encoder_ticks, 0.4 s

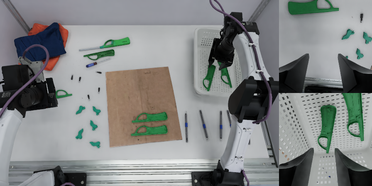R joints -5 136 130 -73 2 11, 475 -345 100, 19 -6 -98, -29 -96 0, 44. L joints 8 73 61 -49 0 1, 277 347 151, 48 5 -88, 12 -99 1, 54. Camera 10 10 870, 39 -2 -92, -1 -100 1
1990,3597,3532,1221,2076,2178,44,2138,2876,2745,1489,2053,2060,54

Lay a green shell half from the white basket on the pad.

1981,3601,3484,1292,2082,2187,43,2138,2876,2745,1489,2053,2060,54
